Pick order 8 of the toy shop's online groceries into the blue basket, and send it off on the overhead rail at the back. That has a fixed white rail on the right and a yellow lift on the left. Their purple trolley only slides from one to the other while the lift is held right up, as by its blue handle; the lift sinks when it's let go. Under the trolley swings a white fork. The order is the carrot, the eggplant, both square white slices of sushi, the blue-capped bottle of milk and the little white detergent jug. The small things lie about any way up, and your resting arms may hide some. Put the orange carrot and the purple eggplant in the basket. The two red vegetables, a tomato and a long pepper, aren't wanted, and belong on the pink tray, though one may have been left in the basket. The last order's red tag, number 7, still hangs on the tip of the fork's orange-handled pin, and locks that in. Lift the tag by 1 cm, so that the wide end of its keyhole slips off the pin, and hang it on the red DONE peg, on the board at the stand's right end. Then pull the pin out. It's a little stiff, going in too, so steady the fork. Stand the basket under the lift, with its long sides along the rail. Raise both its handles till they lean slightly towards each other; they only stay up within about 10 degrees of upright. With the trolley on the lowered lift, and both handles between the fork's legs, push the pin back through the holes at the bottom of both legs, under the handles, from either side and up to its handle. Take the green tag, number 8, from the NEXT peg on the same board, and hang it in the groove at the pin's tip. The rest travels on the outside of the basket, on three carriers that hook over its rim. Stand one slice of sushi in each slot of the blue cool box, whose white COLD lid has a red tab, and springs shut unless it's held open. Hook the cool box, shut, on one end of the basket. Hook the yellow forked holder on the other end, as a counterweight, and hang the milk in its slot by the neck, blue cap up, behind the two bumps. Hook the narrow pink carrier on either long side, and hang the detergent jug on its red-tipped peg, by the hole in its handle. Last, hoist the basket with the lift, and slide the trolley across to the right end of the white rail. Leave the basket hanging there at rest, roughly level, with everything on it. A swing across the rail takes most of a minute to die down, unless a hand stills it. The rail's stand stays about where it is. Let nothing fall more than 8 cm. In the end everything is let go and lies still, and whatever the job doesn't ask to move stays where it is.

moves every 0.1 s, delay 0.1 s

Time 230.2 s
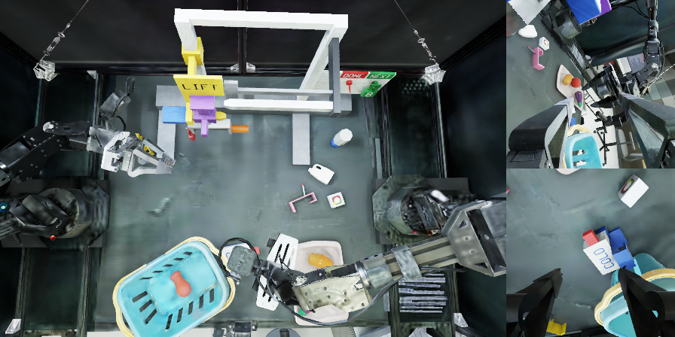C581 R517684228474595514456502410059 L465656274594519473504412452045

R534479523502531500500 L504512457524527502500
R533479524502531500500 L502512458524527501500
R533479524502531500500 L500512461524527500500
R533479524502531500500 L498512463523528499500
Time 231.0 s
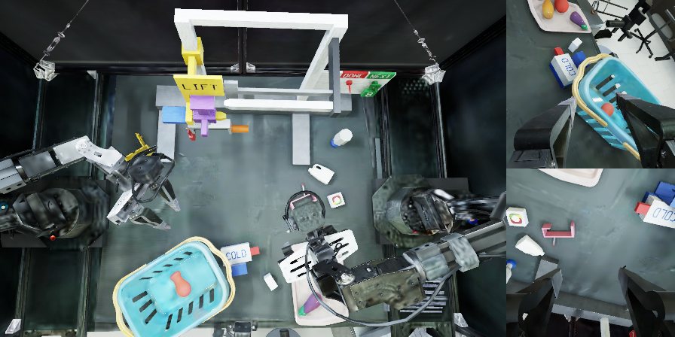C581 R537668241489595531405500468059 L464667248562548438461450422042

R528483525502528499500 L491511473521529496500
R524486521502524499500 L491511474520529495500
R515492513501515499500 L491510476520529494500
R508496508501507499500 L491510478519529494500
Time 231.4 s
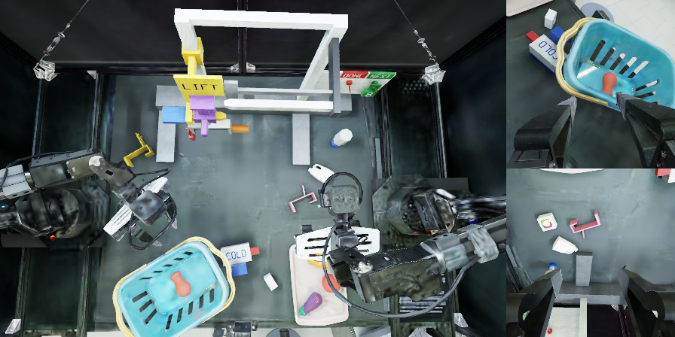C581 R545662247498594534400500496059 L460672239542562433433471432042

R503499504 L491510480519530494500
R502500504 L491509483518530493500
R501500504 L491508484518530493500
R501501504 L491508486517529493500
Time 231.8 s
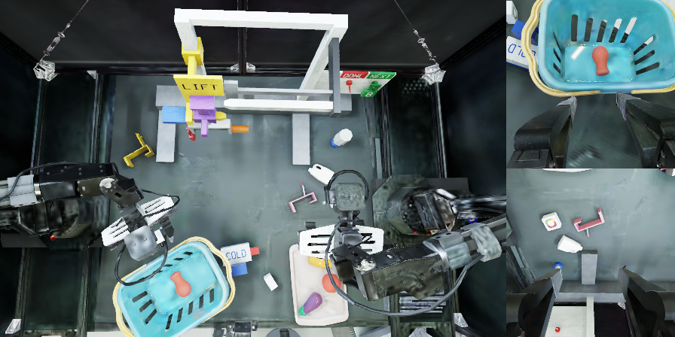C581 R545662247499594534400500497059 L455677232522575437411489456042

R501500504 L492507486517530492500
R501500504 L493506487517530492500
R501500504 L495505488516530492500
R501500504 L495504489516530492500
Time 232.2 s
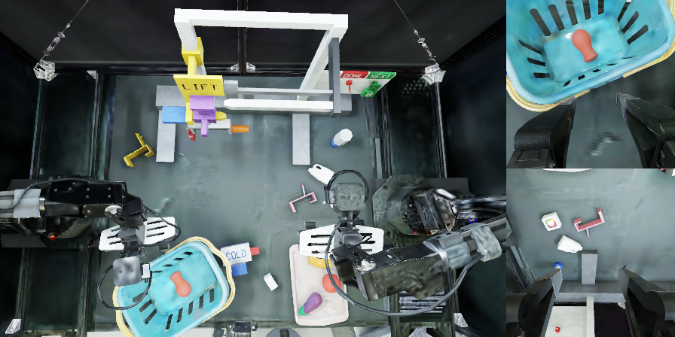C581 R545662247499594534400500497059 L452681228506585448400502492042

R501500504 L496503491515531492500
R501500503 L497502491515531492500
R500500502 L499501492515531492500
L500500492515531492500
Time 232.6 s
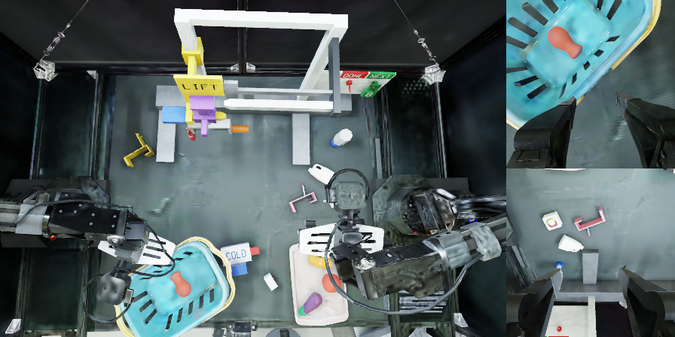C581 R546662248500594534400500498059 L449683226497593463404507526042

L501499492514530492500
L502499492514530491500
L503498492514531491500
L504496492514531491500
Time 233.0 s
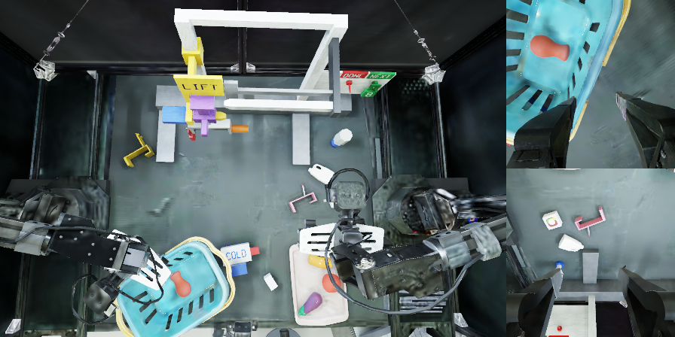C581 R546662248500594534400500498059 L448684224494599484425506565042

L504495492513528492500
L505495493511524493500
L505495494506515495500
L504495496503506497500
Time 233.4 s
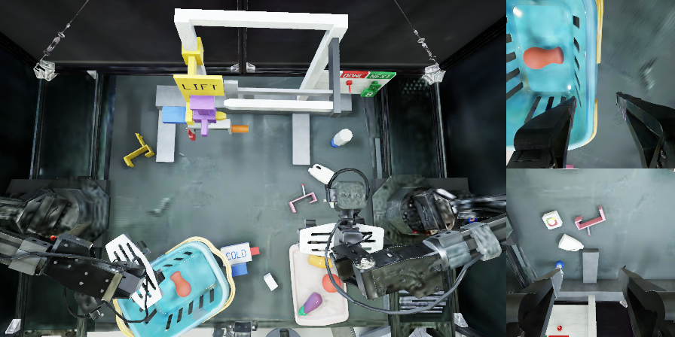C581 R546662248500594534400500498059 L449684223497600499448500585042

L503495496
L503496497
L503496496
L503496496
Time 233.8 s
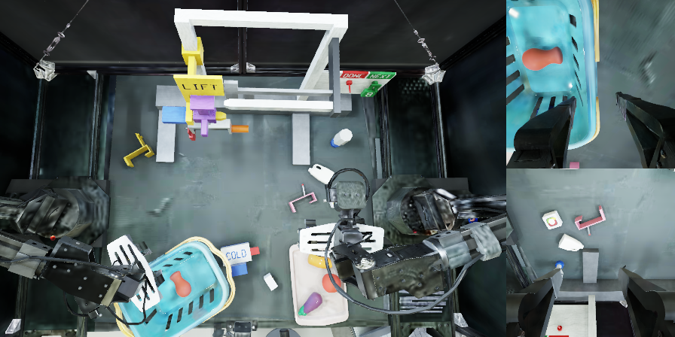C581 R546662248500594534400500498059 L449684223498600500449499586042

L504496496
L503495496
L503495497
L503496496
L503496496
L503496496
L503495496
L509495484
L515497473
L519498464
L521498461
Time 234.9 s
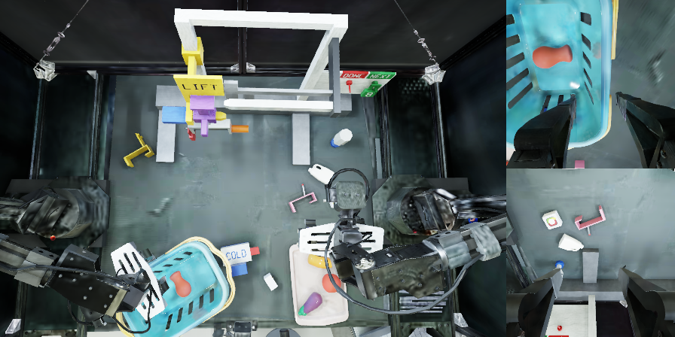C581 R546662248500594534400501498059 L453684216498600500449499586042

L520497463
L520497463
L520496462
L519496463
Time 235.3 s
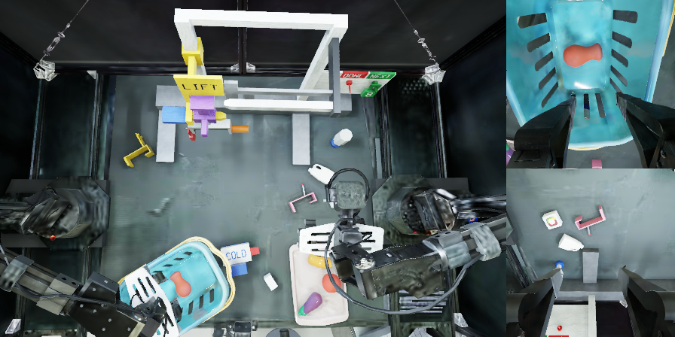C581 R546662248500594534400501498059 L461684204498600501449498586042

L518496464
L517495468
L514495473
L512495476
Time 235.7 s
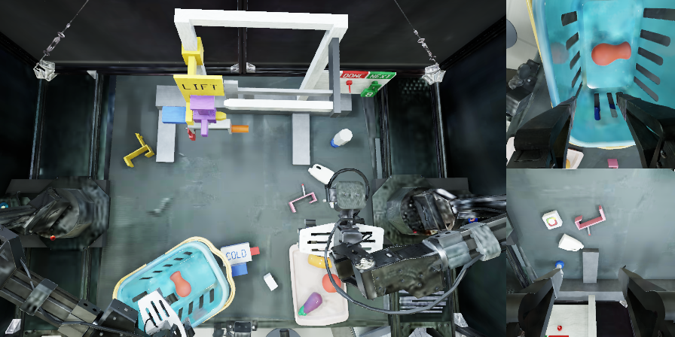C581 R546662248500594534400501498059 L467685194498600501449498586042

L509494482
L506494485
L505493486
L505494487
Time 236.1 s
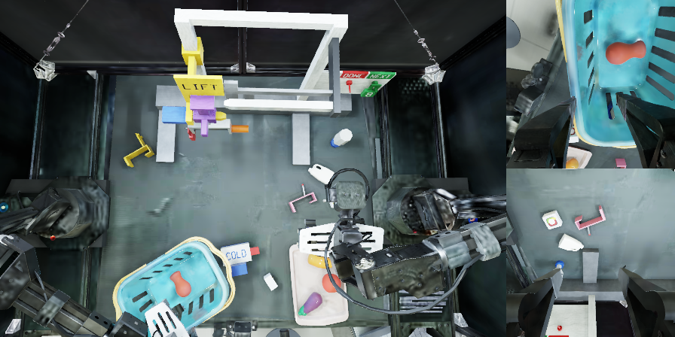C581 R546662248500594534400501498059 L469685190498600501449498586042

L504494488
L504493488
L503493488
L503494489
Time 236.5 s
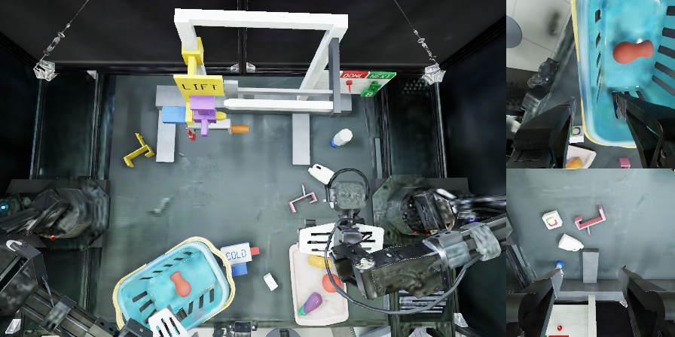C581 R546662248500594534400501498059 L471685187498600501449498586042

L502493492
L501493494
L500493495
L500493496
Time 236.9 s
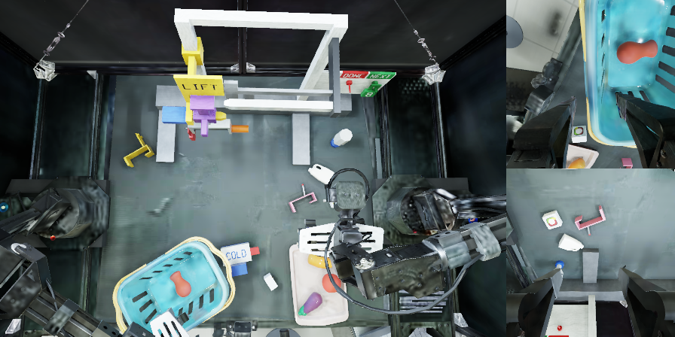C581 R546662248500594534400501498059 L472685186498600501449498586042

L501492496
L500493495
L500493496
L499493496
L499493496
L499493496
L500493496
L499493496
L500493496
L500494497
L500494498
L500494498
L499504497
L498512497
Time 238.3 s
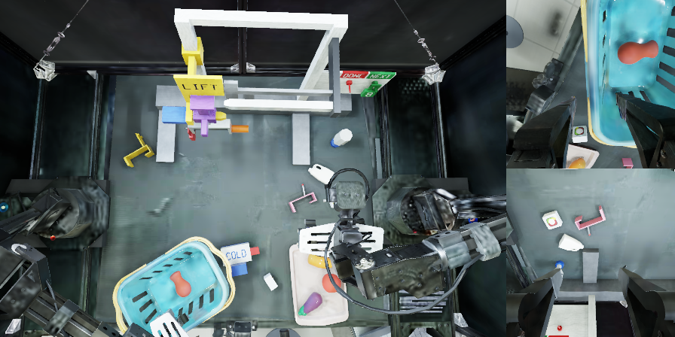C581 R546662248500594534400501498059 L472685185499600501449499586042

L498515498
L497516498
L497514499
L497513499
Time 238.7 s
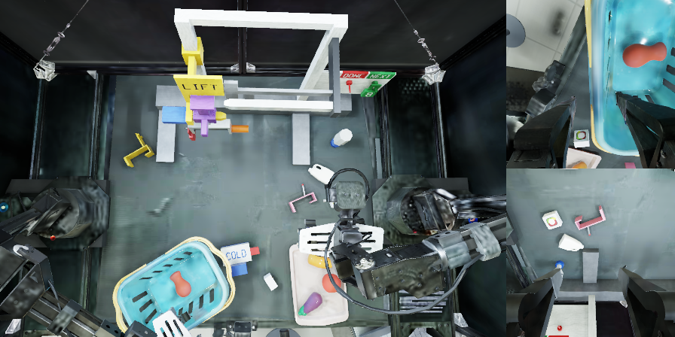C581 R546662248500594534400501498059 L472691185499600500449500586042

L497511500
L497508499
L497508499
L498507499
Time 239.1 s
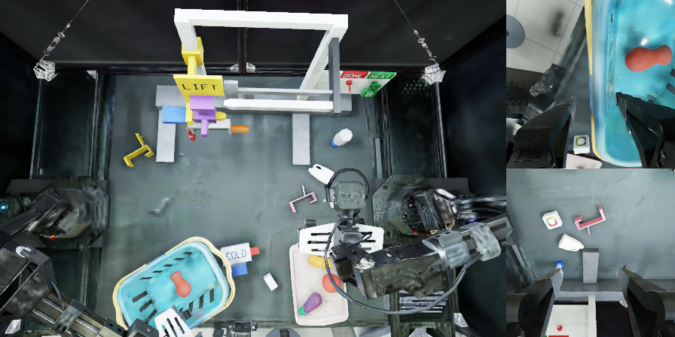C581 R546662248500594534400501498059 L472694185499600500449500586042

L498508500
L498506500
L497503499
L497501500
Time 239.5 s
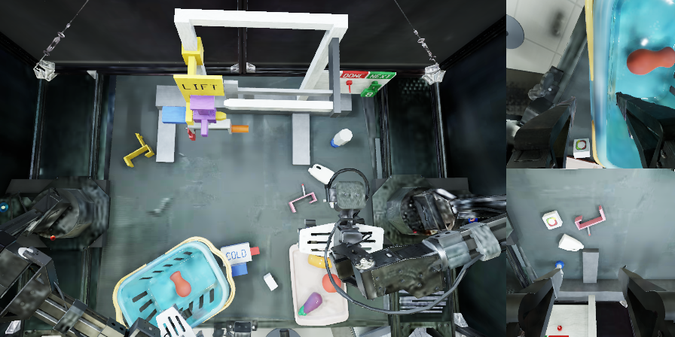C581 R546662248500594534400501498059 L472696185499600500449500586042

L497500499
L497500500
L497500500
L498500500
L498500500
L498500500
L498500500
L498500500
L497500500
L498500499
hold
L498499500500501500460
L498500500500500501460
L498500500500500501471
